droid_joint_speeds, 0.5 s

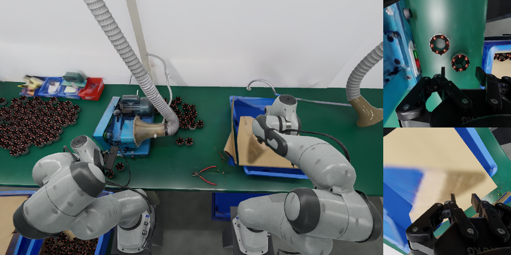R joints 9 -26 -20 -153 -11 127 -46, 379 -372 231, 0 1 -100, -71 70 0, 36. L joints 16 -18 25 -172 18 154 -60, 252 488 93, 0 0 -100, -100 8 0, 62. Camera -159 -2 1224, 52 1 -85, 2 -100 0

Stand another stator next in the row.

[0.00, 0.00, 0.00, 0.00, 0.00, 0.00, 0.00, 0.59, 0.01, 0.05, 0.02, -0.02, 0.01, 0.07, 0.02, 0.29]
